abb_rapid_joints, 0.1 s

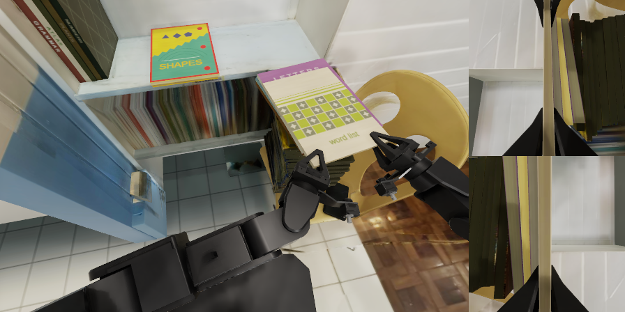R joints 0 62 42 -92 37 -34 -10, 494 -302 45, 81 59 -2, 2 0 100, 9. L joints 12 -3 -68 96 -76 -8 -40, 448 -160 45, 87 -49 -2, -2 1 -100, 9. Torso joints 60. Base. Camera 220 23 445, 50 0 -87, -1 -100 -1
T_ROB_R: MoveAbsJ [0.0,61.6,42.2,-92.4,37.1,-33.7,-10.4], vmax, fine, tool0;
T_ROB_R: g_MoveTo 8.9;
T_ROB_L: MoveAbsJ [12.2,-2.9,-68.2,95.9,-76.4,-8.4,-40.2], vmax, fine, tool0;
T_ROB_L: g_MoveTo 8.9;
Set_torso [60.0];
Set_base [0.0,0.0,0.0];

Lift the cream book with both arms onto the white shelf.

T_ROB_R: MoveAbsJ [-0.6,66.9,42.2,-99.0,32.8,-27.1,-7.8], vmax, fine, tool0;
T_ROB_R: g_MoveTo 0.0;
T_ROB_L: MoveAbsJ [12.7,-1.7,-66.4,101.8,-71.9,-16.9,-41.2], vmax, fine, tool0;
T_ROB_L: g_MoveTo 0.0;
